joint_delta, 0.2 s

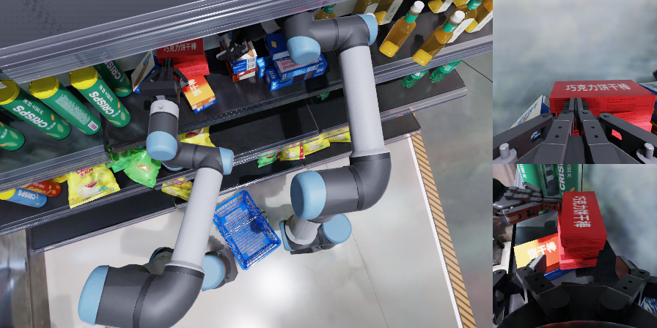R joints -189 -81 63 -82 -34 -78, 609 -11 1220, 23 80 -55, 96 -28 -1, 85. L joints -207 -98 111 -188 -78 -1, 596 154 1207, 96 -26 -9, -26 -97 0, 1. Camera 0 104 1894, 31 -10 -95, -31 -95 0

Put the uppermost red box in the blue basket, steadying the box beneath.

R531545455526511470500 L503503507488498500499
